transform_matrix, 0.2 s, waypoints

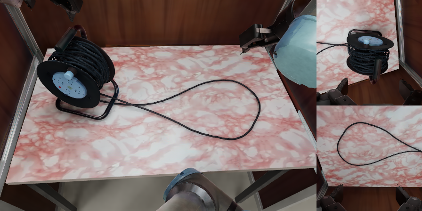R 373 -367 421, 49 -1 -87, 1 100 0, 88. L 463 115 466, 40 7 -92, 24 95 18, 88. Camera -29 -83 779, 57 -7 -82, -7 -100 3
right matrix: -0.872 0.009 0.490 0.373 0.006 1.000 -0.008 -0.367 -0.490 -0.004 -0.872 0.421; gripper: 0.088
left matrix: -0.886 0.242 0.396 0.463 0.293 0.953 0.073 0.115 -0.360 0.181 -0.915 0.466; gripper: 0.088

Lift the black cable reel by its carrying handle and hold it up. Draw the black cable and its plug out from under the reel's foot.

left matrix: -0.918 0.347 0.193 0.561 0.338 0.938 -0.080 0.148 -0.209 -0.008 -0.978 0.334
